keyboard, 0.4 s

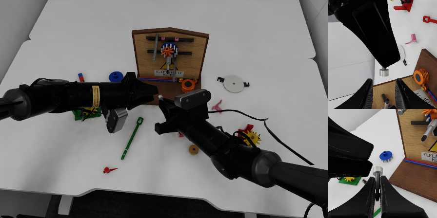R 1 506 307, -60 32 74, 80 30 52, 4. L -33 491 328, 89 37 27, -37 93 -4, 23. Camera 702, 0 87 50, 100 0 0

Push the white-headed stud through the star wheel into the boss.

R> x4 L> d11 f5 w3 x1
